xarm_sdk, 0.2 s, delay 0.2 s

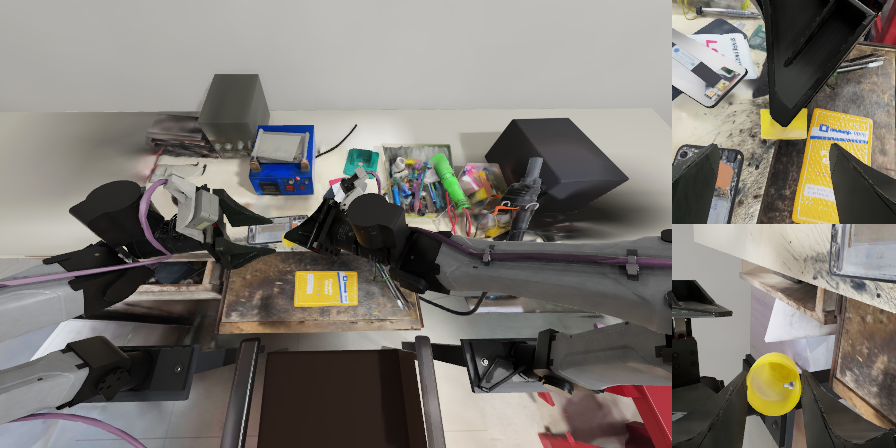R 235 72 216, 47 81 -35, 7 -43 -90, 29. L 229 122 239, 20 -97 -16, -98 -20 -1, 60. Camera 53 -4 633, 45 -1 -89, -2 -100 1
right.set_servo_cartesian([235.4, 72.4, 216.0, -111.0, -15.2, -24.6])
right.set_gripper_position(279)
left.set_servo_cartesian([228.6, 122.1, 238.6, -177.9, -81.0, -80.7])
left.set_gripper_position(584)

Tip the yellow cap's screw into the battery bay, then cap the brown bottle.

right.set_servo_cartesian([235.9, 71.8, 215.3, -111.2, -15.6, -24.5])
right.set_gripper_position(0)
left.set_servo_cartesian([225.8, 109.3, 222.3, -185.7, -79.5, -72.8])
left.set_gripper_position(590)
